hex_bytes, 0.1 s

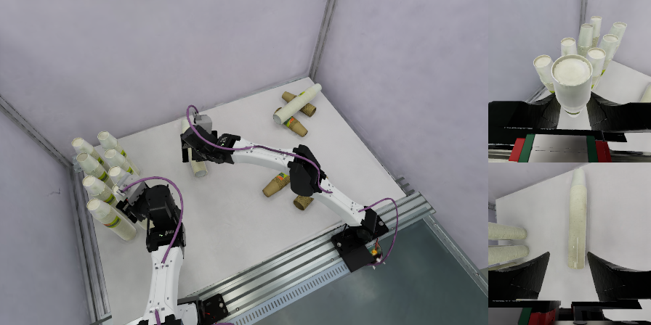R -186 896 580, -46 63 63, 89 31 34, 81. L -344 763 335, -88 13 45, 46 0 89, 45. Camera 1002, 0 86 51, 100 0 0

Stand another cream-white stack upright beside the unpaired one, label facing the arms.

800800800800800800109800800800800800800A01
